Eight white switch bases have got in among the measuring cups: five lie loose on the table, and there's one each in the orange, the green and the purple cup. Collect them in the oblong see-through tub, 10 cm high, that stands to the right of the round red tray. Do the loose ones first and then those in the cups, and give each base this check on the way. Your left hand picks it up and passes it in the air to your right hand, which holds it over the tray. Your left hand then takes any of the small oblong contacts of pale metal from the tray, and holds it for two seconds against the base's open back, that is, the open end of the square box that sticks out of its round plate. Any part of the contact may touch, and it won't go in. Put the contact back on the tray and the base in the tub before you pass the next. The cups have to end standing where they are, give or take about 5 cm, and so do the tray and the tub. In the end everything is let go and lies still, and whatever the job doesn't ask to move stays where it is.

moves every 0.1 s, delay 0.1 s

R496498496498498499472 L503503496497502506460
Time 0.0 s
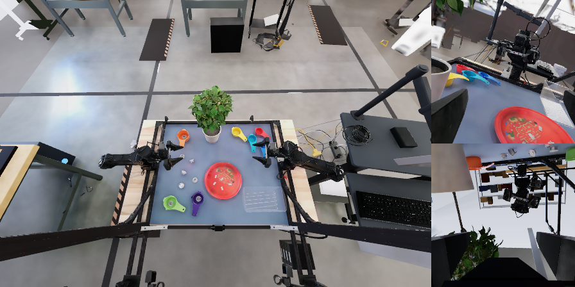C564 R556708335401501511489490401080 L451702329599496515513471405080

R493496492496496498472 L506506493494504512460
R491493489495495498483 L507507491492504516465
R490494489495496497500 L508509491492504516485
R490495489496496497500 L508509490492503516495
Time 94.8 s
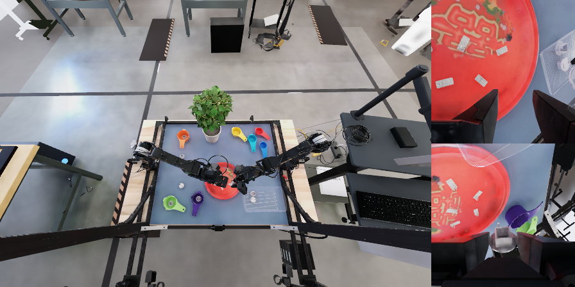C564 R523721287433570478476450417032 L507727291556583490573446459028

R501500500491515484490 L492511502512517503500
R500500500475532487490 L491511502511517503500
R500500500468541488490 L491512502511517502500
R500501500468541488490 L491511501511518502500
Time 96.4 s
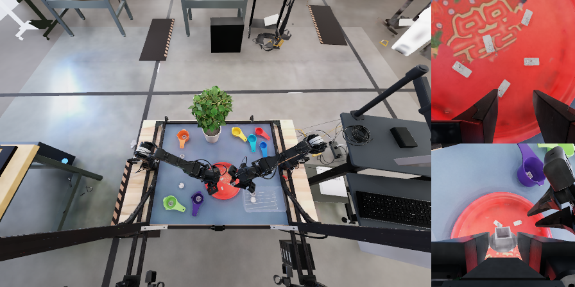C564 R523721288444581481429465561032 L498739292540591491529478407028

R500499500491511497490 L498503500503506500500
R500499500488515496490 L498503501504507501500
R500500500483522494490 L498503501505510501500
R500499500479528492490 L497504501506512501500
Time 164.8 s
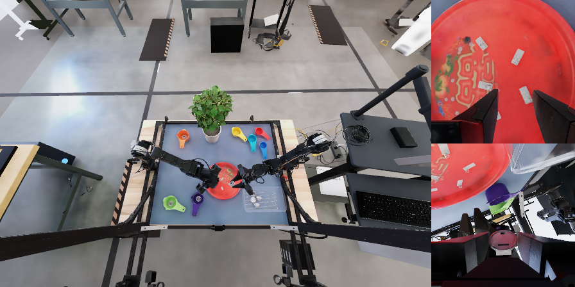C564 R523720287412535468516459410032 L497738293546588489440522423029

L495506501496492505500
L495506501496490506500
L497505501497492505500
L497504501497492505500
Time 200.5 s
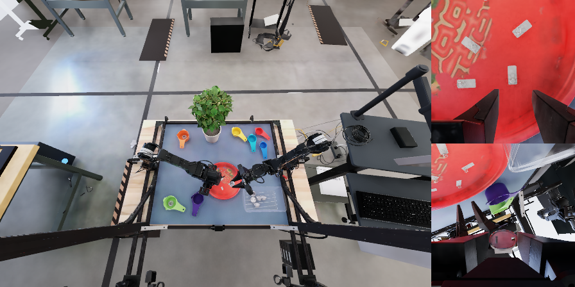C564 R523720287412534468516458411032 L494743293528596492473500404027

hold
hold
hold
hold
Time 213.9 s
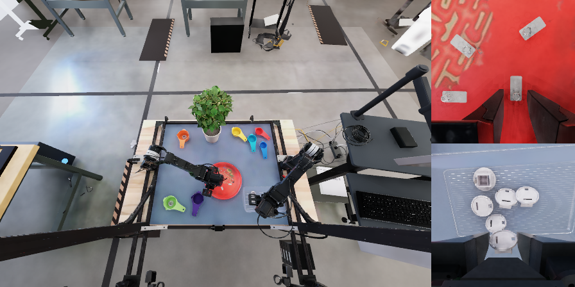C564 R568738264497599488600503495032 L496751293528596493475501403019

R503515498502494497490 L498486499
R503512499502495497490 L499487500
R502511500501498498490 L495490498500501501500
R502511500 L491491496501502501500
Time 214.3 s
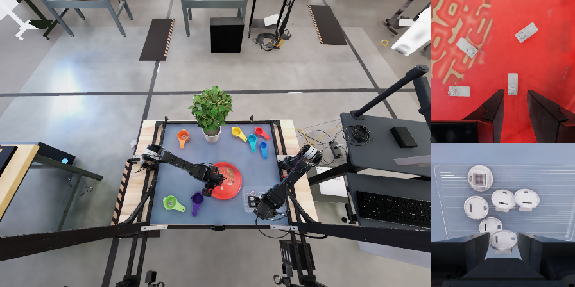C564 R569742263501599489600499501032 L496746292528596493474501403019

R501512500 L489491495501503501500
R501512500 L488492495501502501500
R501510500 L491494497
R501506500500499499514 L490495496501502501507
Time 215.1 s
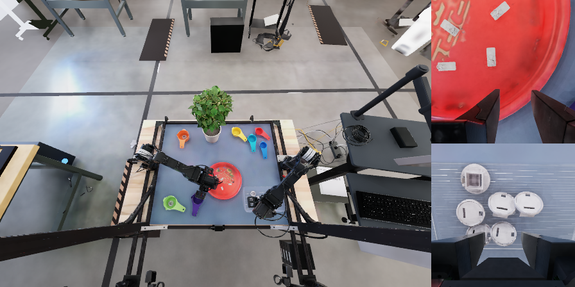C564 R570747263502599489600498502043 L487741288524597495468503405026

R499494501500502501500 L492498497501502501500
R498488501499503501500 L488497496501503502500
R498485501499504502500 L486496494502503502500
R497486501499504502500 L486497494502503502500
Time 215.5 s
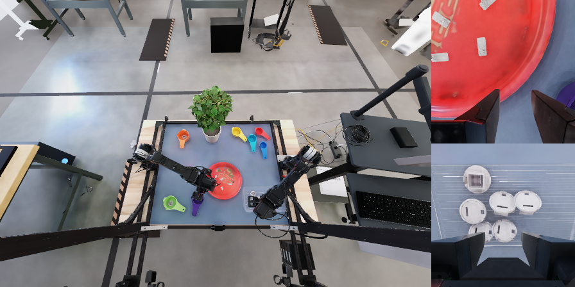C564 R569744264500599488600500499043 L483739286521598495464503407026

R498486501499504502500 L487496494501503502500
R498486501499504502500 L486496495501504502500
R498485501499504502500 L486496495502504502500
R498490501499503501500 L490498497502502502500
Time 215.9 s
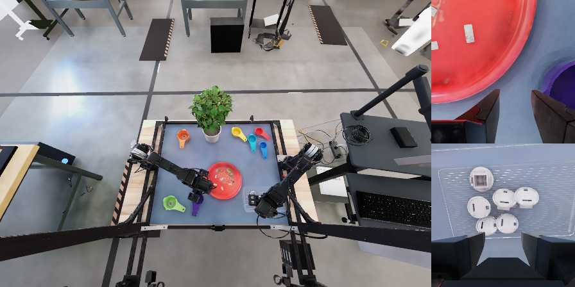C564 R568738264496599487600503493043 L477738284519598496460504409026

R497490501499505502500 L491498496501502502500
R496489502498508504500 L489497495501503502500
R497492502499506503500 L491497496501503501500
R496492503498506503500 L491498497501502502500
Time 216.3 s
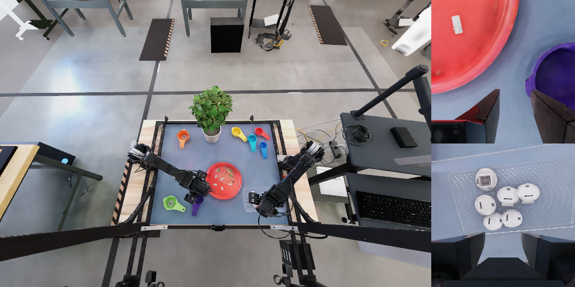C564 R567735264492599486599506486043 L474737282517599497457505410026

R494490503497508504500 L489497497501503502500
R494490503497508504500 L489497495502503502500
R493492504497509504500 L488497495502503502500
R491491505497511504500 L488497495501504502500
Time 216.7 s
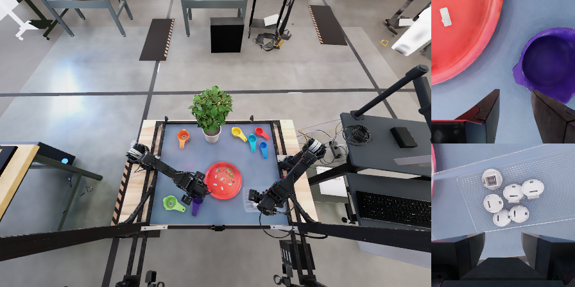C564 R564731265485597483596511476043 L470735280514599499453506412026

R490491506496512505500 L486497495501504503500
R493495504497507503500 L491498496501502502500
R493497504497507503500 L491499496501503501500
R490496506496510505500 L489499496501504502500
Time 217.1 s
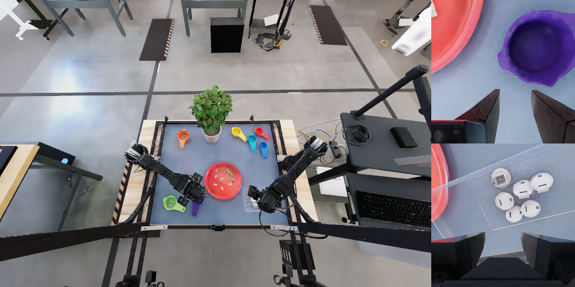C564 R561728267477596481592515464043 L466734279511599500449505414026

R490496506495510505500 L488499496501504502500
R489497506494511504509 L489499496502503502500
R489498507494511504509 L487499495502504503500
R490498506495510504505 L488499495501503503500
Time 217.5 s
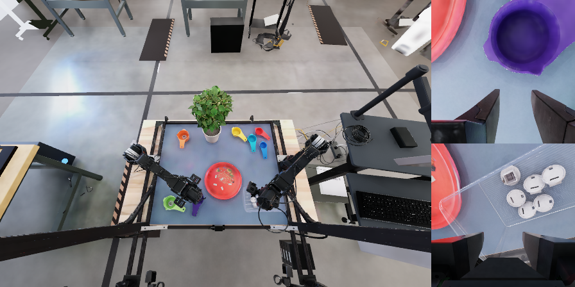C564 R556727269467592478584517448051 L461734277508600501444505417026

R490498506494510505500 L488500495501503502500
R488498507493512505500 L487501495501504502500
R489499506493511505500 L489500495501504502500
R489499506493511504500 L489501495501504503500
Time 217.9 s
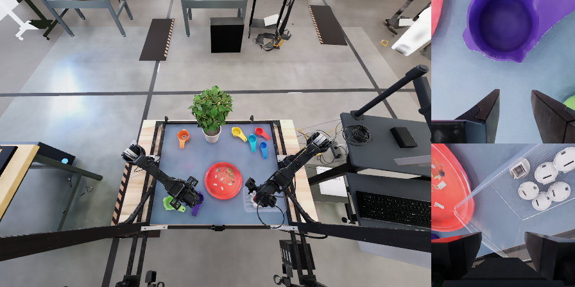C564 R552726272458587476573518434051 L456734275505600502440505420026

R488498507492511505500 L487501495501504503500
R490499506493510504500 L488501495501503502500
R489499506492510504500 L488501495501503502500
R488498507490511505500 L488502495501504502500
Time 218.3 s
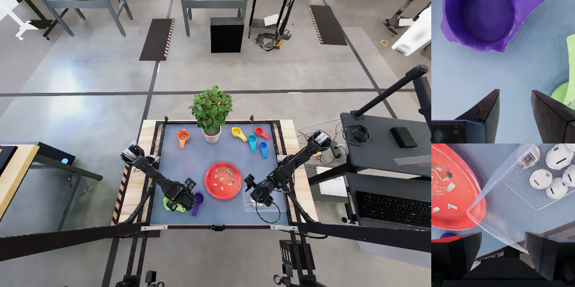C564 R548726274449582474563515424051 L452734273502600503436504423026

R489498506491510504500 L489502496501503502500
R490498506492509504500 L488501495501503503500
R488497507491510504500 L487501495501503503500
R490498507491509504500 L489501495501503502500
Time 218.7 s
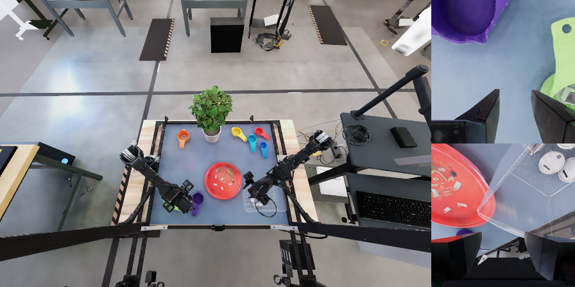C564 R543725276440575472550508414051 L447734271498600505432502427026

R490498506490509504500 L489502496501503502500
R489498506489509504500 L487502495501504502500
R490498505491508504500 L488502495500503502500
R490497506491508504500 L488501495500503502500
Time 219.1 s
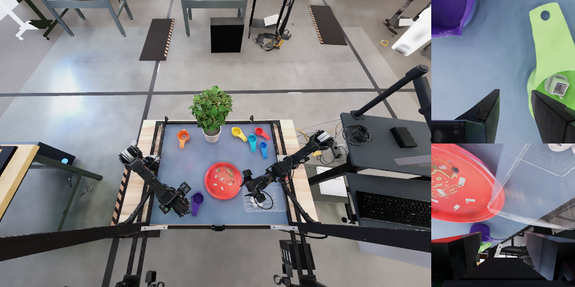C564 R538724279432567470539498408051 L442735269496600506428501430026

R489497506490508503500 L488501496501503502500
R489498506490507503500 L488501496501503502500
R491498505491506503500 L490501496500502502500
R492499505492506503500 L491501496500502502500
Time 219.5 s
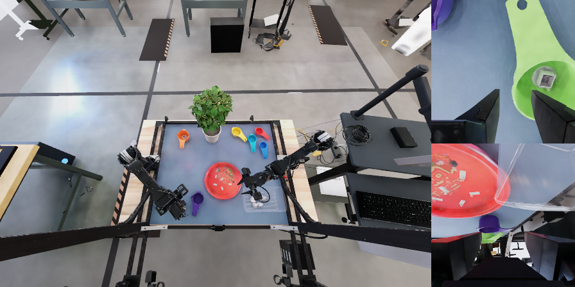C564 R534723281426560470529489405051 L438735267494600506426500433026

R492499505493505502500 L491501496
R492499504493504502500 L492501497501502501500
R496500502496503501500 L495501499
R496500502496503501500 L497500499500501501500
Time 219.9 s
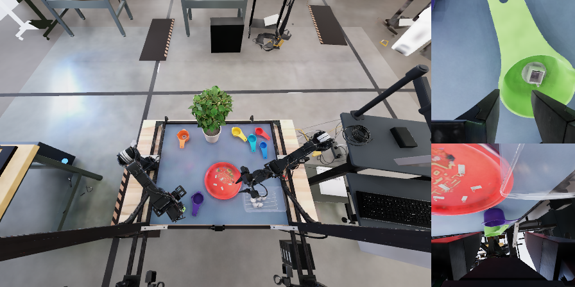C564 R531722282422555469524481405051 L435736266492599507425499434026

R496499503496502501500 L496501499
R495499504495503501500 L496501498500501501500
R496500503496502501500 L496501498
R495500502496502501500 L496500499500502501500
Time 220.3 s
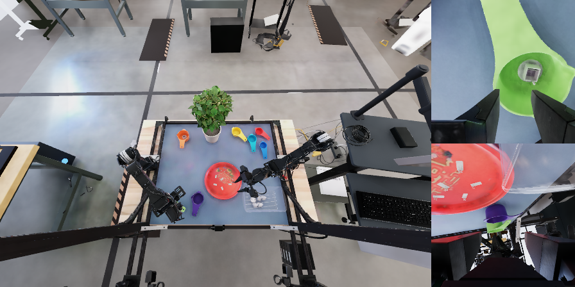C564 R529721283420552469521476405051 L433736265491599507424498435026

R495500502496503501500 L497500499
R496499502496503501500 L496501499
R497499502496502501500 L496501499501501501500
R496500503495502501500 L496501499501501502500
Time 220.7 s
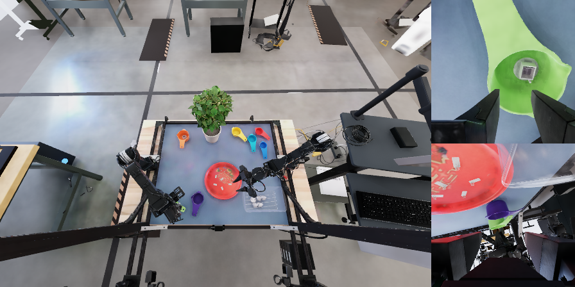C564 R527721284418549469518472406051 L432736264491599508423498437026

R496501502494503501500 L497500499500502502500
R496499502493503502500 L496500499
R496499503493503502500 L497501499500502501500
R495499503493504502500 L497501499
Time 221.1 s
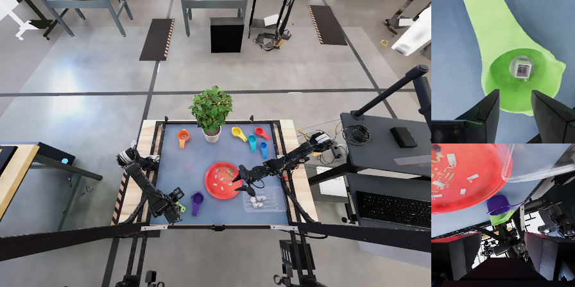C564 R526720285416544469515464408051 L431736264489599508421496438026

R497500502495503501500 L497500499
hold
hold
hold
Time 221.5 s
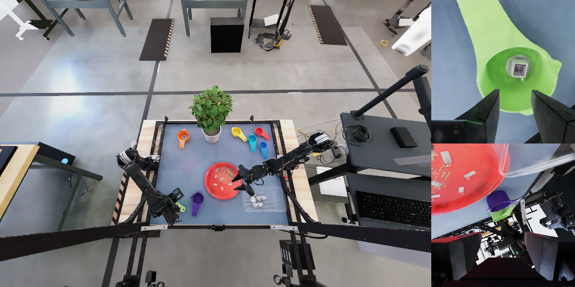C564 R525720286415541469513459410051 L430736264489599508421496439026

hold
R499501501497501501500 L499501500500501501500
R497500502494502502500 L498500499
R496498502492503502500 L497500498500501501500
R495498502492503502500 L497500499
R496499501494502502500 L498500499501501501500
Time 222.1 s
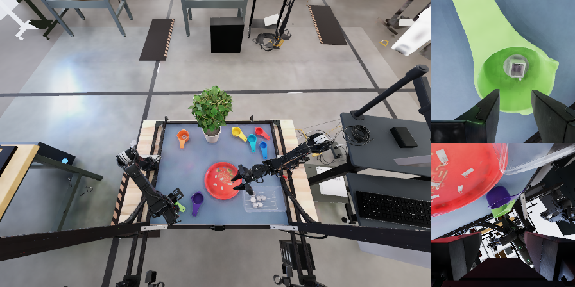C564 R523720287412537469511452413051 L429736263488599508420495440026

R498499501497501501500
hold
hold
hold
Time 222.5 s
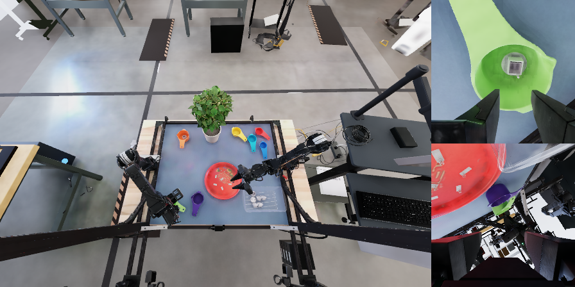C564 R523720287412535469510450414051 L429736263487599509420495440026

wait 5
L499509500495502499500
L497517500490504498500
L496523500490505498500
L497524498491504498500
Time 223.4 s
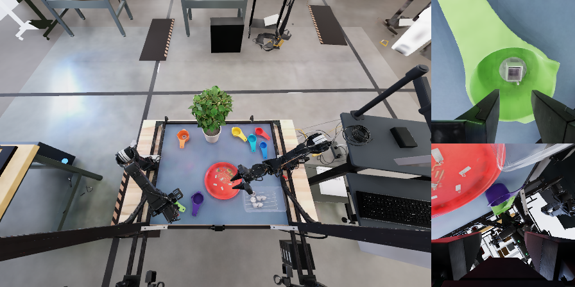C564 R523720287412535469510450414051 L428742263489599500418491444026

L498521499495502499500
L499518499
L499514498
L498512500
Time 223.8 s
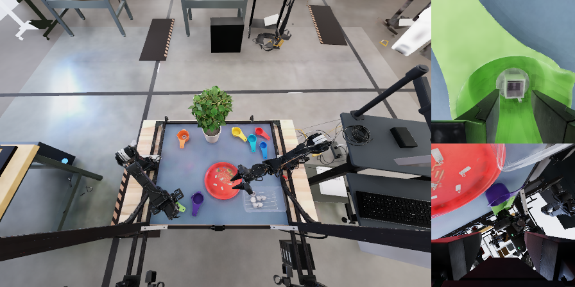C564 R523720287412535469510450414051 L427749263490599496416489446026

L499509499
L499508500
L499506500
L499505501
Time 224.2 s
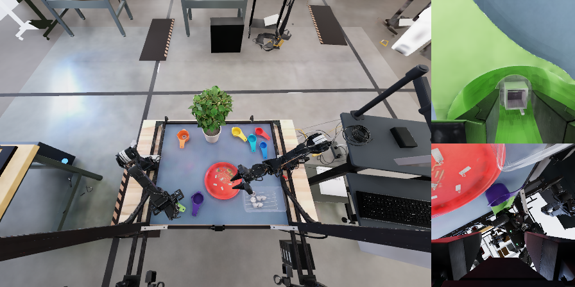C564 R523720287412535469510450414051 L427752263490599495416489446026

L500503500500500500474
L500502501500500500474
L500501501500500500484
L499501501501500501484
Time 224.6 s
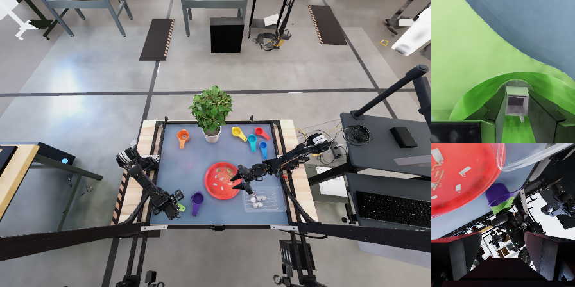C564 R523720287412535469510450414051 L427753263490599495416489447017

L499501500500500500484
L500490502
L501479503
L503464503
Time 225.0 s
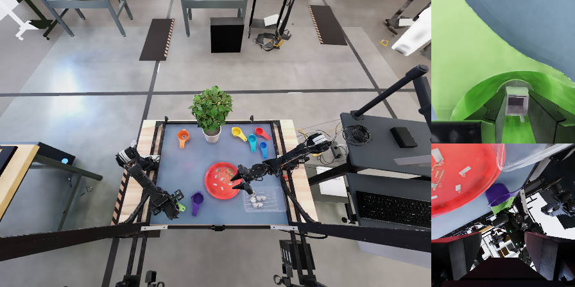C564 R523720287412535469510450414051 L427749263490599495416489446017

L504456503
L502471502
L500490501
hold
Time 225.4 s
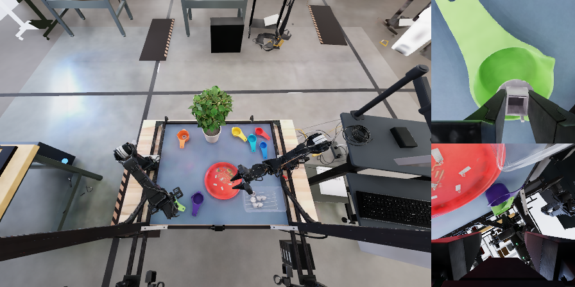C564 R523720287412535469510450414051 L428738264490599495416489446017

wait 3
L510497503500500499490
L520494506499500497490
L527492508499501495490
L527492508499501494490
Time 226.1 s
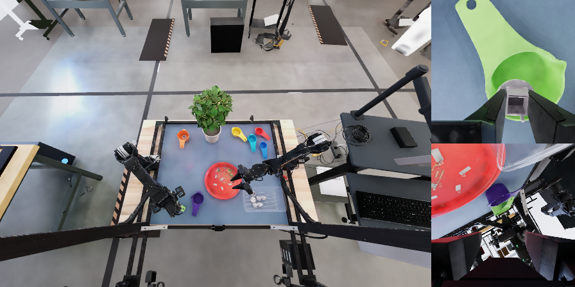C564 R523720287412535469510450414051 L434736266493600494416491447017

L528491508498501493490
L528492508498501493490
L529491508498501492490
L528491508498501492490
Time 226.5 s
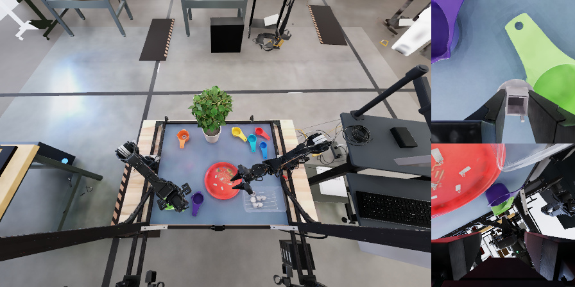C564 R523720287412535469510450414051 L446733269503600491414498448017

L528492509498502492490
L528491508497502491490
L528491508498501491490
L528490508498501491490
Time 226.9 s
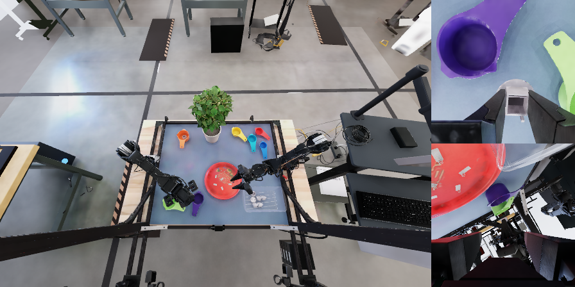C564 R523720287412535469510450414051 L457730272514598487413506450017

L528491509498501490490
L528491509498502490490
L529491508498502490490
L529491508498501490490
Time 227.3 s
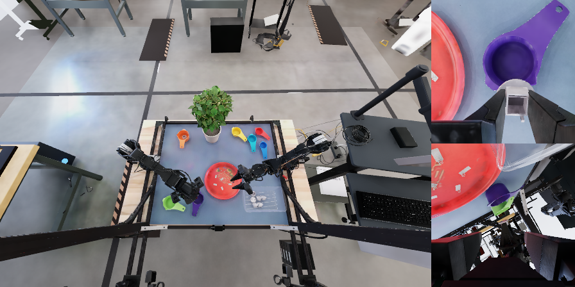C564 R523720287412535469510450414051 L468727275526595484414516452017

L529492508498501490490
L528491508498501490490
L528491509498501490490
L528491509498501490490
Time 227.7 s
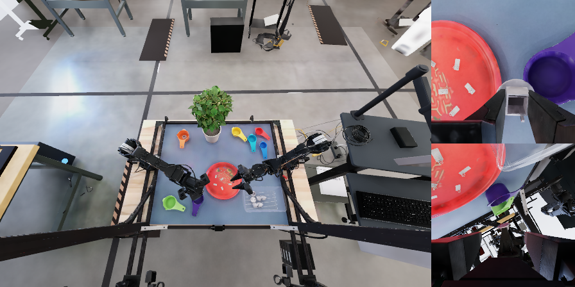C564 R523720287412535469510450414051 L479724279539590481416526452017

L528492508498501490490
L528491508499502490490
L528491508499501490490
L528491508499501491490
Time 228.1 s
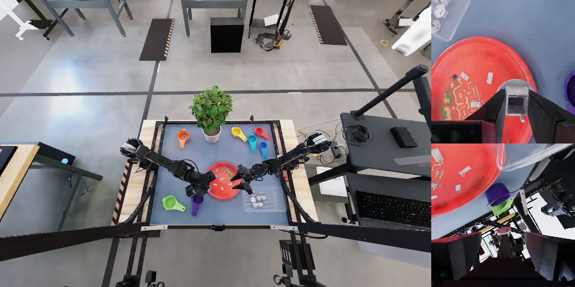C564 R523720287412535469510450414051 L491721282551583478420537453017

L528491508498501491490
L529491508499501491490
L528491508499501491490
L528491508499501492490
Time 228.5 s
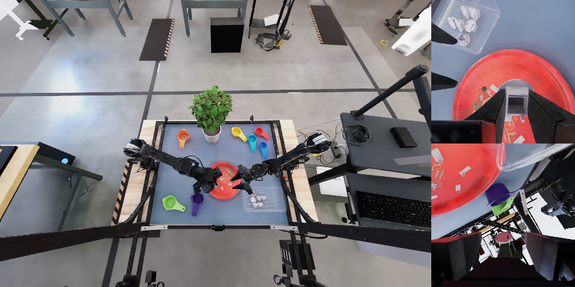C564 R523720287412535469510450414051 L502718285560576476424545453017

L528492508499501493490
L528491508499500493490
L517495505500500496490
L514497503500500497490
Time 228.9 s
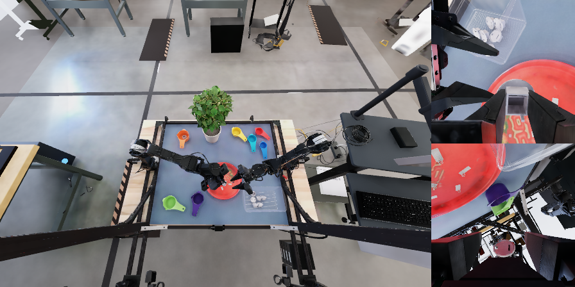C564 R523720287412535469510450414051 L512715288567570474428551453017

L516499502500501496490
L513498502499501497490
L510501501499500498490
L510502500500500498490
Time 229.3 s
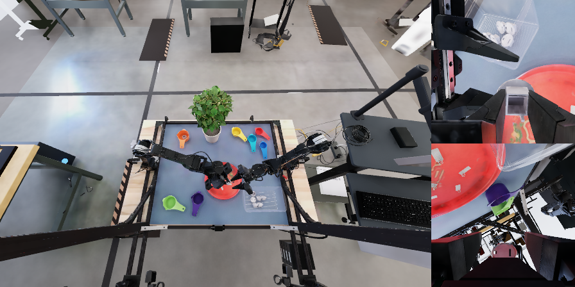C564 R523720287412535469510450414051 L517715289569567473430553453017

L507502500
L506502499
L506503499
L504503499
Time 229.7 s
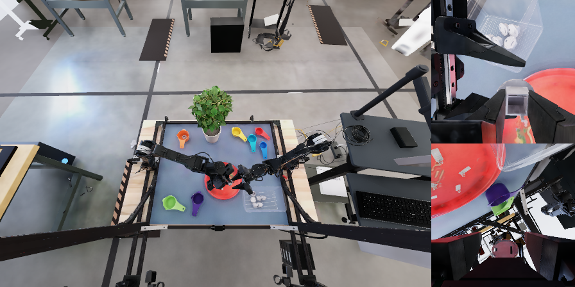C564 R523720287412535469510450414051 L520716288570567473430554453017

L503502499
L503502498
L503501499
L503502500
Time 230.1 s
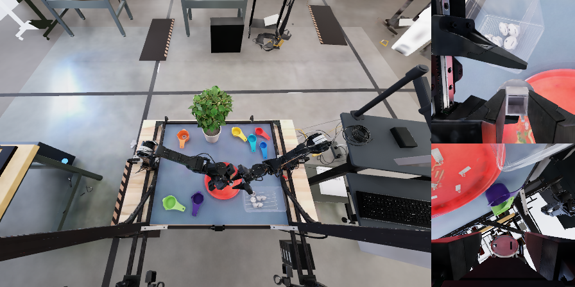C564 R523720287412535469510450414051 L521717288570567473430554453017

L503503499
L504503499
L504503499
L503502500
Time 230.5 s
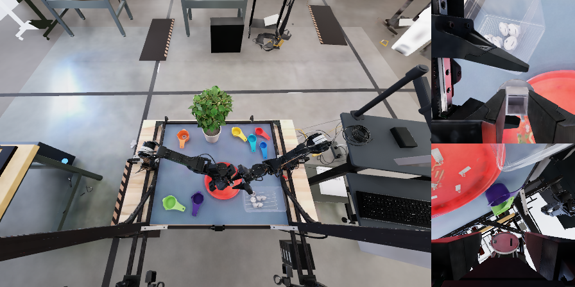C564 R523720287412535469510450414051 L522718288570567473430554453017

hold
hold
hold
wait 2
R500500499500500500460
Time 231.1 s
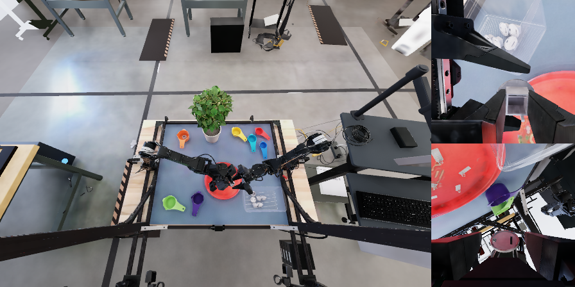C564 R523720287412535469510450414051 L522719287570567473430554453017

R500500500500500500460
R500500500500500500461
R500501500500500500468
R500500501500500500468
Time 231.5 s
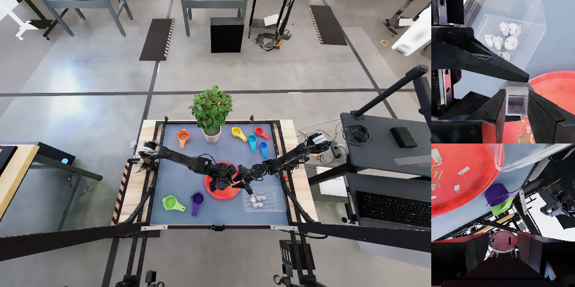C564 R523720287412535468511449414032 L522719288570567474430554453016

R500500500500500500468
hold
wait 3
L500500500500500500514
L500500500500500500513
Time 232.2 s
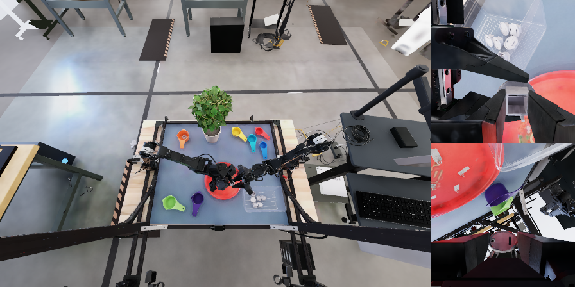C564 R523720287412535468511449414032 L522719288570567474430554453017

L500500499500500500510
hold
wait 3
L491494503
L483487506
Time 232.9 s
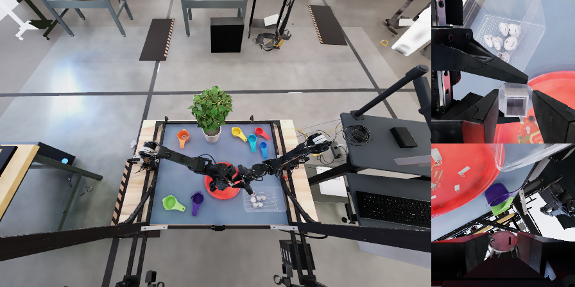C564 R523720287412535469511449414032 L521718288570567473430554453028

L478495507498498502500
L476507507497496505500
L477519505496494508500
L480523504495493509500
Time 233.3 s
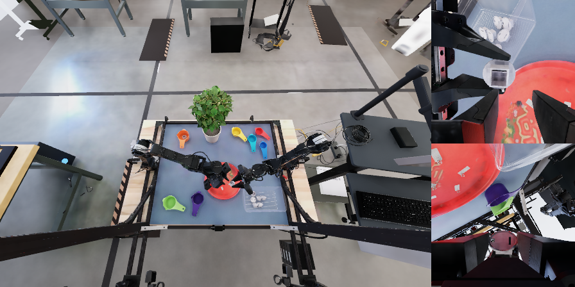C564 R523720287412535469511449414032 L512719290567570474429549448028

L482525504495491510500
L483524503495490510500
L483525503495489511500
L482525504494488512500
